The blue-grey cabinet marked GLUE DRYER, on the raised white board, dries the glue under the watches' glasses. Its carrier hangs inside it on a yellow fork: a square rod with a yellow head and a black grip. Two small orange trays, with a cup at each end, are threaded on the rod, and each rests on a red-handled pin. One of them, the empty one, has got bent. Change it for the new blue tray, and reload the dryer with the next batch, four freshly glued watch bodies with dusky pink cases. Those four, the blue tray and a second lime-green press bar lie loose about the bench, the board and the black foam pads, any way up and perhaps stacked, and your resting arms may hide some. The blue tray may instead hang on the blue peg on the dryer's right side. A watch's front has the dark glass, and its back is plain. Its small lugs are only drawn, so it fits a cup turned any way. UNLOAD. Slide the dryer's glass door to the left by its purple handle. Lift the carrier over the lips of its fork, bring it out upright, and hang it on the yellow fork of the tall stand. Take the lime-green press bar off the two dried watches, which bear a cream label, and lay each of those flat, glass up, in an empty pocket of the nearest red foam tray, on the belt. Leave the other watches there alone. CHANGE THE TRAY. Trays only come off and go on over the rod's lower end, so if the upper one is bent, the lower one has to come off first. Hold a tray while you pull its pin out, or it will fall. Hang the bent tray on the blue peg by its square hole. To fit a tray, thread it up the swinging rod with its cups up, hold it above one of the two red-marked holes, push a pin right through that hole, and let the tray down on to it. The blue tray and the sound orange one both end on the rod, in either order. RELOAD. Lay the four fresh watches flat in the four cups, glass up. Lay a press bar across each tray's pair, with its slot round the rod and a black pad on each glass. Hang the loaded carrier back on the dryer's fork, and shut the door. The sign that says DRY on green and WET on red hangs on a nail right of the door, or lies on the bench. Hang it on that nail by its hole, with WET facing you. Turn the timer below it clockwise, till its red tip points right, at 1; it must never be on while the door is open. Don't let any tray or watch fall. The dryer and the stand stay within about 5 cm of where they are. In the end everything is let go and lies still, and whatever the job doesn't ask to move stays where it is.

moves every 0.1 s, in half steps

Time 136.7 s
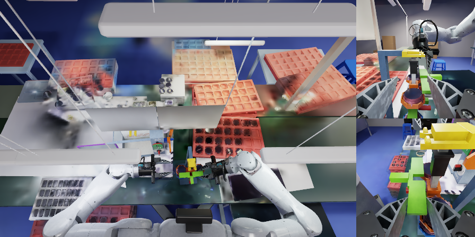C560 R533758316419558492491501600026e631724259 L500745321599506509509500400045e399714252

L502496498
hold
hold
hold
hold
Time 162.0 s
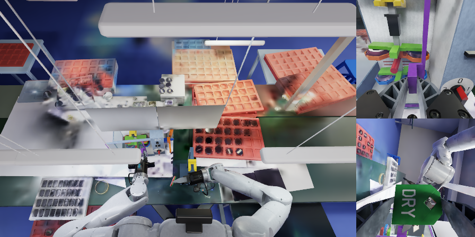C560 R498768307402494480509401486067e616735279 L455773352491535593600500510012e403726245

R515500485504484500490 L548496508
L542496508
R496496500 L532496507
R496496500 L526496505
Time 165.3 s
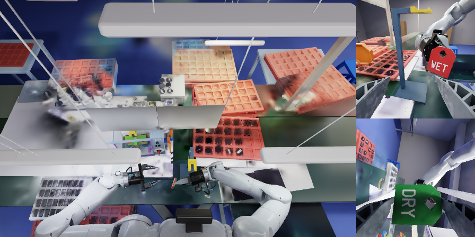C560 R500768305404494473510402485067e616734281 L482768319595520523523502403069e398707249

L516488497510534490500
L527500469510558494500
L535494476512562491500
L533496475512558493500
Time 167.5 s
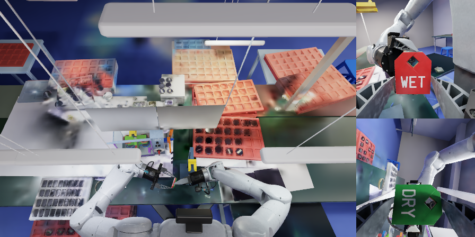C560 R500768305404494473510402485067e616734281 L501771307594512469468511406054e410736261

L504498496500500498460e492484508
L504498498500500500460
L504498498500500500460
L504498498500500500460
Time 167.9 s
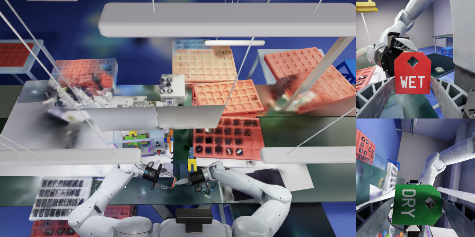C560 R500768305404494473510402485067e616734281 L501771307594512470468511406054e409734262

L504498498
L504498498
L504498498
L504498498
L504498498500502498514
L504498498500502498507
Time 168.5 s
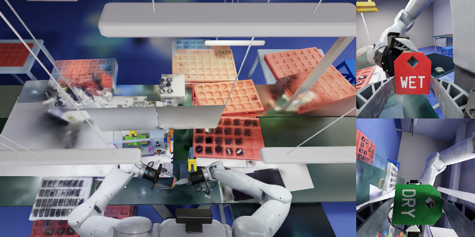C560 R500768305404494473510402485067e616734281 L502771307594512469468512406058e409734262

L504498498500500500505
hold
hold
Le496492508
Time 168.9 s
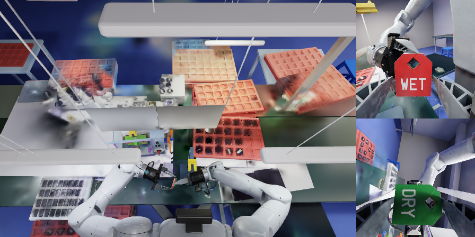C560 R500768305404494473510402485067e616734281 L502770307594512469468512406061e409734262

L500502500500500500460e496492508
L500500502500500500460
L500500500500500500460
L500500500500500500460
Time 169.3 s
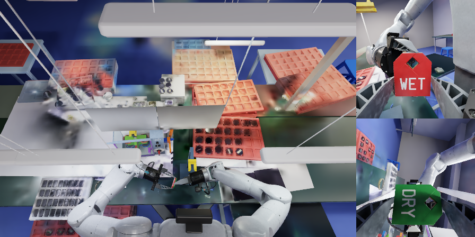C560 R500768305404494473510402485067e616734281 L502771307594512469468512406054e409734263

L500498500500500500460
hold
hold
hold
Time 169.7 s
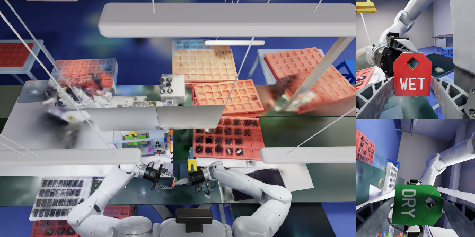C560 R500768305404494473510402485067e616734281 L502771307594512469468511406054e409733263

hold
R502500500500500500517
R502500500500500500517
R530502509500500500514
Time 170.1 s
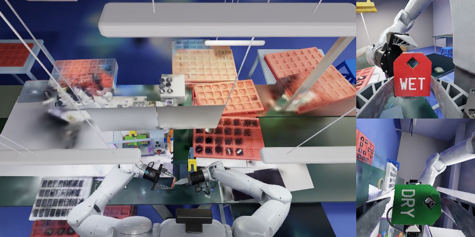C560 R500767305404493472511402486081e616733280 L502771307594512469468511406054e408733263

R557506517
R571510517500506496500
R572508509498508496500
R582504494494512494500 L491494522500470496490e473462477
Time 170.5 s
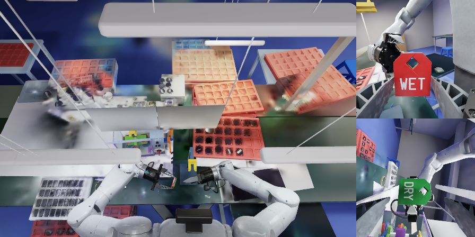C560 R512767308404493475511402485082e621730277 L502771307594512469468511406054e408733263

R593504482492516492500 L480488543500442494490e454432448
R605504475492520492500 L466494535496436496490
R611504473492524490500 L470490533496434494490
R589504478492518492500 L471492531494436494490
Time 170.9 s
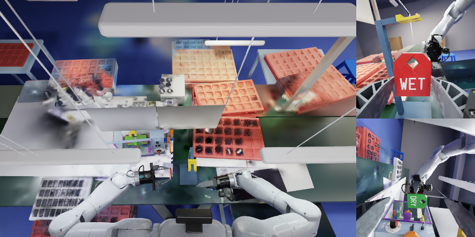C560 R533767303401498489503401489082e632718263 L497766320597505524523513404054e400717252

R565504483494512494500 L473492529494436494490
R530504491498506496500 L475492531496436494490
R510504494 L477492527496436494490
R500502496 L477490529496436492490
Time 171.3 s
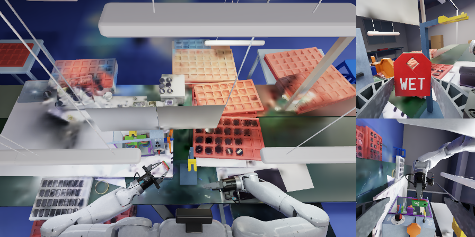C560 R539767302400500493501400491082e634714258 L489764330573502569568510428054e398710249

R502502496 L479488531496436490490
R502502498 L480486533496436490490
L482484535498436490490
L482482537498434490490e552628448
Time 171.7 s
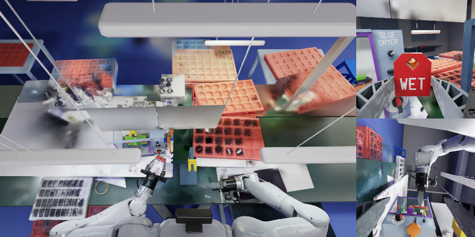C560 R539767302400500493501400491082e634714258 L483761339531500595595507469054e402723245

L480482537499434488490e581648444
L478482535501440486490
L483484531501448488490
L493492520500472494490
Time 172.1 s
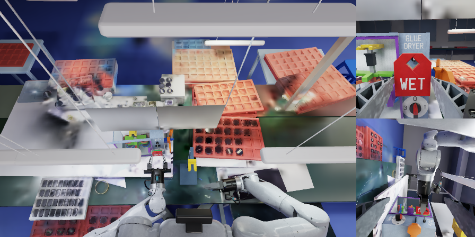C560 R539767302400500493501400491082e634714258 L479758345492500600600501508054e418747238

L506496506502494496490
hold
hold
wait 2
L500500510
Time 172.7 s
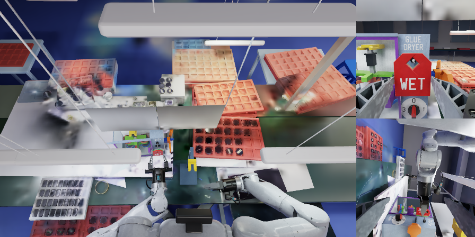C560 R539767302400500493501400491082e634714258 L479758346490499600600500510054e420749238

L499502522504500498490
L497500526
L497500526
L497500526
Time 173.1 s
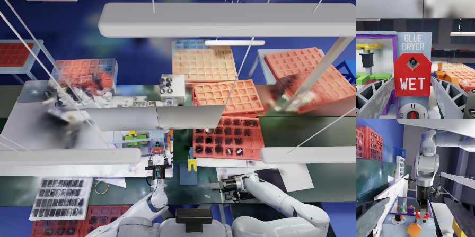C560 R539767302400500493501400491082e634714258 L479759350490498600600499510054e421751240

L497504528
L497506524
L497504520
L497504514
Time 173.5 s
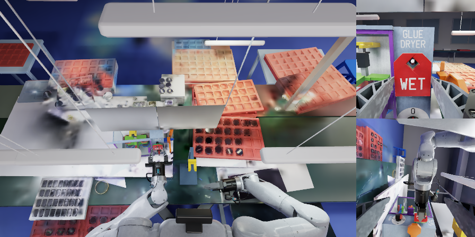C560 R539767302400500493501400491082e634714258 L478760355490498600600499510054e422752242

L498504508
L500502504
hold
hold
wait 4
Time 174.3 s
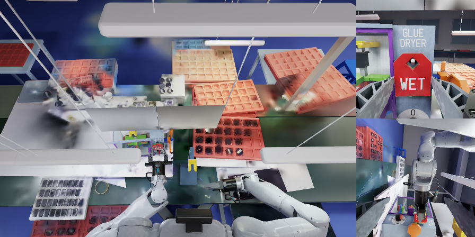C560 R539767302400500493501400491082e634714258 L478760356490498600600499510054e423752243

L500500500500500500514
L500500500500500500512
L500500500500500500509
hold
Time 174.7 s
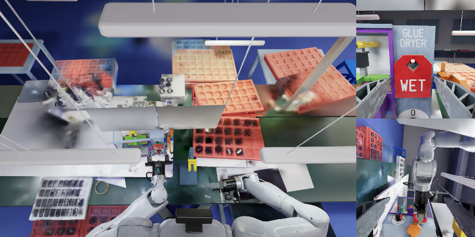C560 R539767302400500493501400491082e634714258 L478760356490498600600499510064e422752242

L501500478
L504502456
L506508450
L506510456496502500500
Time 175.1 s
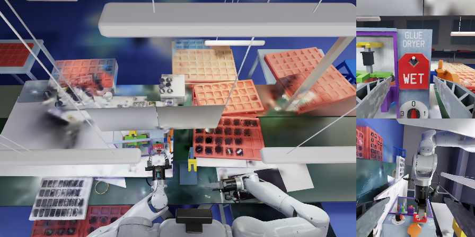C560 R539767302400500493501400491082e634714258 L479760349490497599600499510064e421751239

L503534474488502499466
L503560488482500499466
L500586498476500499480e517512485
L502602502470500497500e523516485
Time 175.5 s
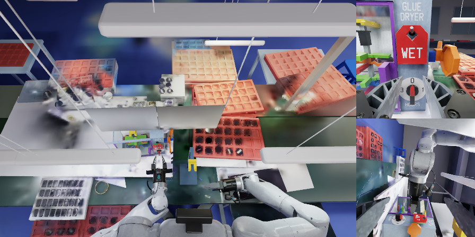C560 R539767302400500493501400491082e634714258 L479774347491512599600499509031e422751237

L496586502476498499500
L498564502482498499500
L500534502490498500500
L500506502
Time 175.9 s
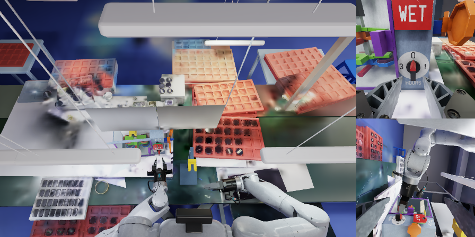C560 R539767302400500493501400491082e634714258 L479785347490523597599499510031e425753236

hold
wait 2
L497504514
L497506528
L495506532
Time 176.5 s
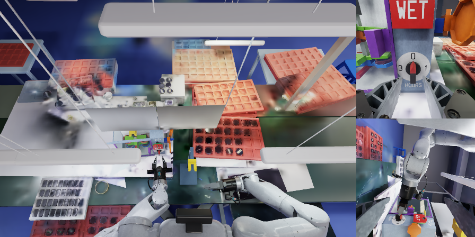C560 R539767302400500493501400491082e634714258 L479786351490523597599500510031e426754238

L497504528
L497504522
L497502518
L498502510
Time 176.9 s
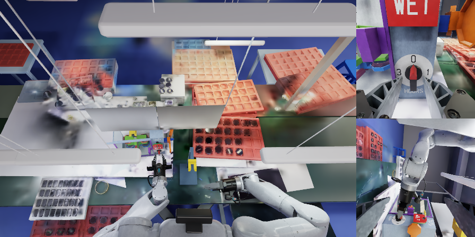C560 R539767302400500493501400491082e634714258 L478786355490523597599500510031e427755240

L500502506
L502502502500500500469
L502502502500500500469
L500502500500500500485
